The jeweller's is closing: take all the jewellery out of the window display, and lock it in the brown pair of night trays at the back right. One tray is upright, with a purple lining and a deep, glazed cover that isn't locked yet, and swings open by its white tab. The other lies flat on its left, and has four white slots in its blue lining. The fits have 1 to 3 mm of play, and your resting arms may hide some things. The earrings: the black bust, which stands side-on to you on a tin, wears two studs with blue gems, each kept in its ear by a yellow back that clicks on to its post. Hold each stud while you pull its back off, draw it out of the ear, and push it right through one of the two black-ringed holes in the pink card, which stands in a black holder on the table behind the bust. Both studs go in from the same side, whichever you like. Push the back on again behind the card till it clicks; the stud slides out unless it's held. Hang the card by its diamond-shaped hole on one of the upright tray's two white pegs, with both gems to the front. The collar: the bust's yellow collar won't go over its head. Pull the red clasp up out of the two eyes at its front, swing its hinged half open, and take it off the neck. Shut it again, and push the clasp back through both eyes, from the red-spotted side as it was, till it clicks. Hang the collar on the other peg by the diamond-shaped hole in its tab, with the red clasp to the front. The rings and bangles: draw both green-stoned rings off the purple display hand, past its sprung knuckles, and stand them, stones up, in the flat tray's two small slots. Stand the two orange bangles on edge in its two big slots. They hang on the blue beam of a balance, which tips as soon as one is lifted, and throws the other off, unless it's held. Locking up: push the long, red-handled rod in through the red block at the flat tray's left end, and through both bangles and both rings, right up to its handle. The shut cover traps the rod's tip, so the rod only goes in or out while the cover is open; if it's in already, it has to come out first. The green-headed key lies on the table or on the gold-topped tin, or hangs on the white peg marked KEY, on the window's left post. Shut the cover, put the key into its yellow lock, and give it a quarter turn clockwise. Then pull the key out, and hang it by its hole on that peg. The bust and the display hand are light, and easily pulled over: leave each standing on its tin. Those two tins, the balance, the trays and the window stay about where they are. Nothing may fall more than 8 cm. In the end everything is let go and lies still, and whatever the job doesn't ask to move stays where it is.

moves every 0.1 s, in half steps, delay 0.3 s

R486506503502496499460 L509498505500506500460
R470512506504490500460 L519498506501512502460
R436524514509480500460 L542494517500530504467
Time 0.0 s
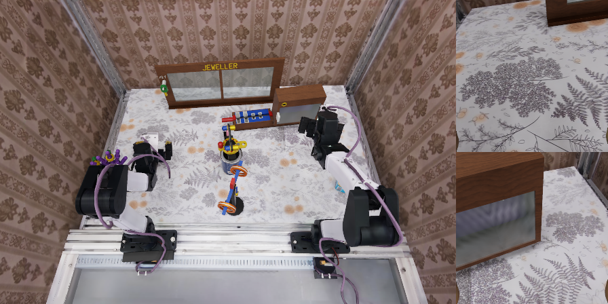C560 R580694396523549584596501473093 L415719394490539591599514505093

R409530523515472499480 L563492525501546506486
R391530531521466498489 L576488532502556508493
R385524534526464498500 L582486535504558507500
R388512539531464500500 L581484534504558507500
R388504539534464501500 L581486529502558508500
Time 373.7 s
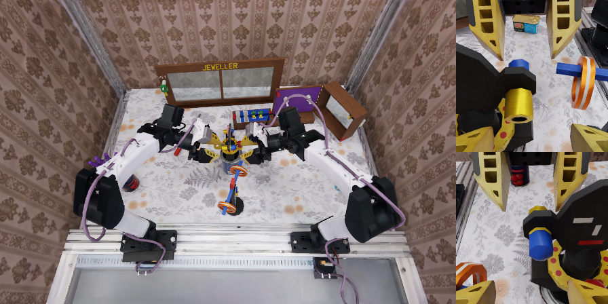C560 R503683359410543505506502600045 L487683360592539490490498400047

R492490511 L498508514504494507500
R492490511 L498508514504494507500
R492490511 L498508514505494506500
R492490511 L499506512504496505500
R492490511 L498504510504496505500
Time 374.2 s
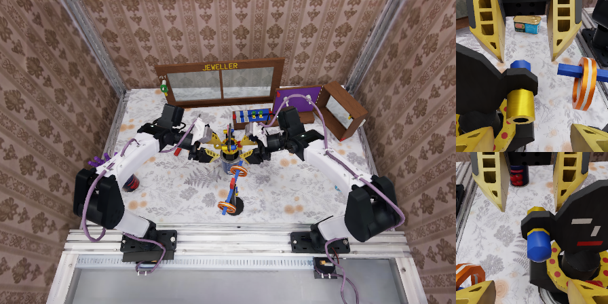C560 R503683360410543505506502600045 L487683360591539491491498400048

R494490510 L500506509503496505500
R495490507 L500506509
R497492504 L499504507
R496494502 L497504508
R498494501 L497504508
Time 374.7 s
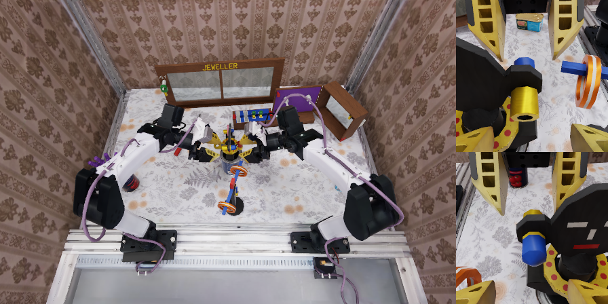C560 R502683361409542505506501600045 L487683361591540492492498400048

R498496501 L497504508
R499496503 L497504508
R499496503 L497504508
R498496501 L499502507
R498496501 L499500507
R498496501 L500500504
R499496503 L500498504
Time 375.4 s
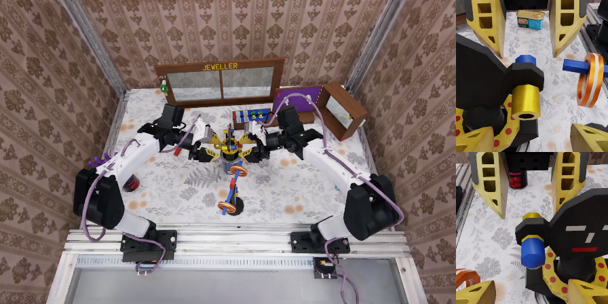C560 R502683361409542505506501600045 L487684361591542493493499400048

R499496503
R498496501
hold
L501498502
R496496502 L504498503
R494496501 L508498503
R486496503 L514496502
R482498504 L521496501
R485500505 L519496502
R486500507 L518498505
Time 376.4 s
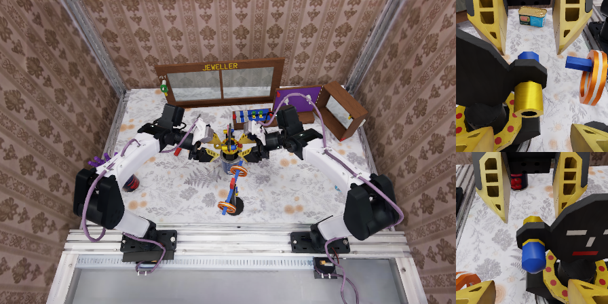C560 R501682361409541505506501600045 L487684361590543494493499400048

R486498507 L519498506
R486498507 L521500506
R486498507 L518500505
R488498508 L516502505
R493498508 L510504506
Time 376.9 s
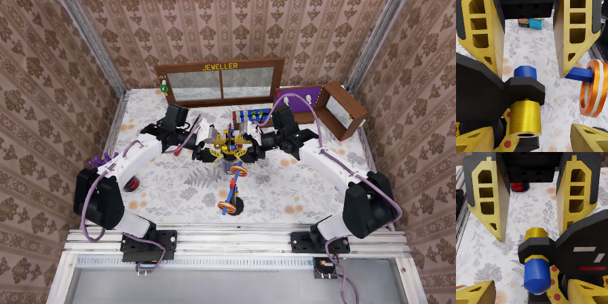C560 R498682360409541504505501600045 L490684361590543493493499400048

R496498506 L508504507
R499498507 L505504506
R500498504 L505506506
R500498504 L504506505
R500498504 L504506505
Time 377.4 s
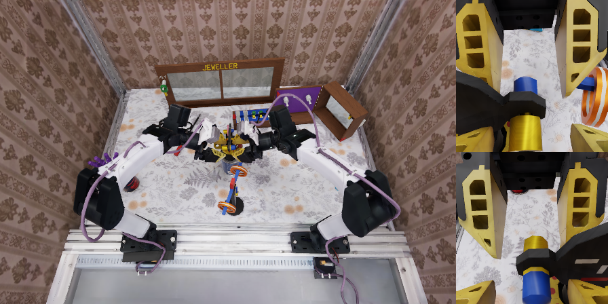C560 R496682361409541505506501600045 L492683361590542494493500400048

R500498504 L504506505
R500498504 L504506505
R500498504 L504506505
R500498504 L504506505
L504506503
L502506504
L502508504
L502508504
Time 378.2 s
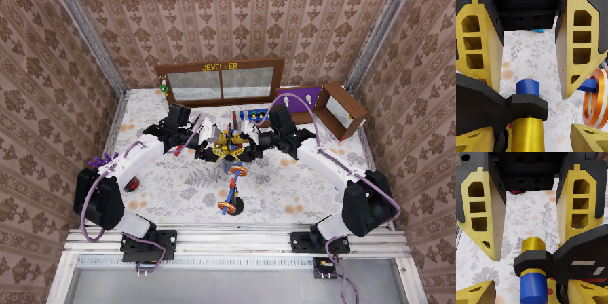C560 R496682361409541505506501600045 L492683361591542494493500400048

L502508504
L502508504
L501508502
L501506502
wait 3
R500500500500500500460 L500502500499500498460
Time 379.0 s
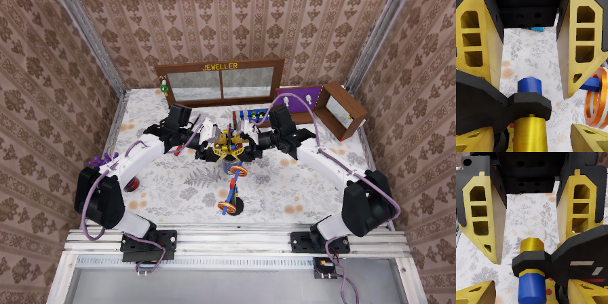C560 R496682361409542505506500600045 L492684361590542494493500400048

R500500500500500500460 L500502500499500498460
R500500500500500500475 L500502500500502500474
R500500500500500500485 L499502498500502500483
R500500500500500500485 L499502498500502500483
R500500500500500500485 L499502498500502500483
hold
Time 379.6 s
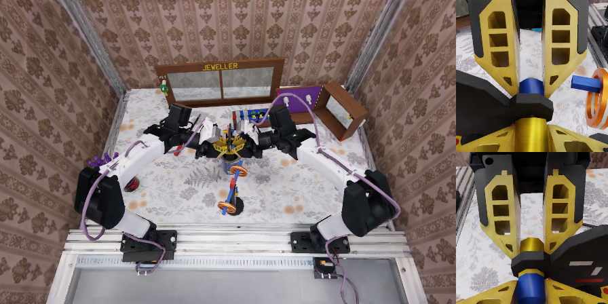C560 R496682361409542506506500600015 L493684362591542494494500400018

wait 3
R504504500499502498490 L494504501498500501490
R508506503498504496490 L488506503498498501490
R508506503 L488506503
R508506503 L486508503496498502490
R507506501 L482510504495496504490
R507506501 L482510504495496504490
R506506499 L484510503494496505490
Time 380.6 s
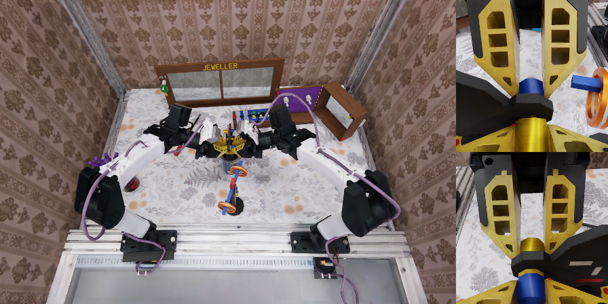C560 R496682361409542506506500600015 L492684362591542494493501400018

R506506499 L484510503493496504490
R506506499 L484510503493494504490
R506506499 L484510503493494504490
R506506499 L484510503493494504490
R506506499 L484510503493494504490
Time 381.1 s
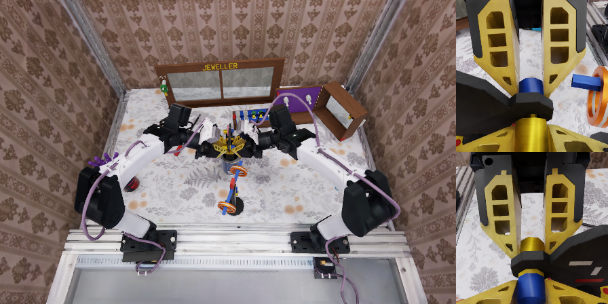C560 R496682362409542506506500600015 L492684362591542494493502400018

R506506499 L484510503493494504490
R506506499 L483510502493494504490
R506506499 L487510502494496505490
R505506497 L493508499
R505506496 L495508498
R505506496 L497508499
R505506496 L497508499
R505506496 L497508499
